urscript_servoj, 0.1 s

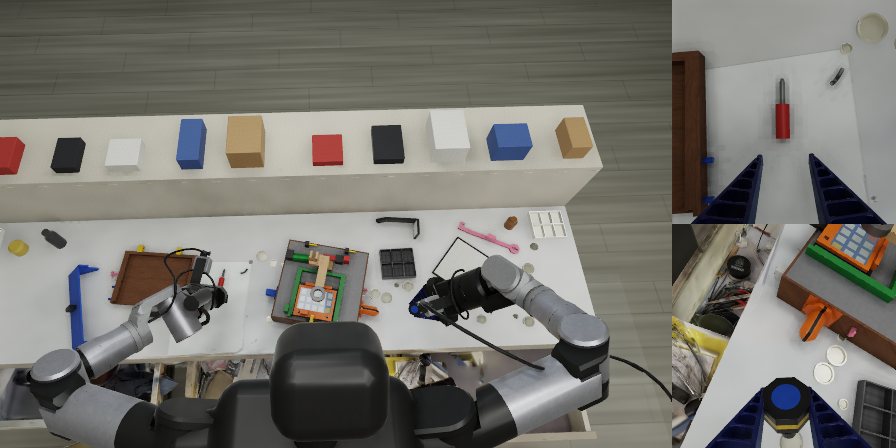R joints -59 -87 83 -93 38 -51 -34, 303 -256 128, -7 66 -74, 93 31 19, 33. L joints -34 75 -57 -111 39 45 36, 398 297 61, 49 -8 -87, -16 -99 0, 39. Camera -1 -26 1341, 42 -2 -91, -4 -100 1
servoj([-1.0319, -1.5127, 1.4543, -1.6204, 0.6578, -0.8899, -0.5968]) # right
rq_move(174) # right
servoj([-0.5926, 1.3144, -0.9992, -1.9360, 0.6725, 0.7805, 0.6202]) # left
rq_move(159) # left

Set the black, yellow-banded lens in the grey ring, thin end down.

servoj([-1.0228, -1.4895, 1.4385, -1.6427, 0.5963, -0.8560, -0.5663]) # right
rq_move(255) # right
rq_move(157) # left
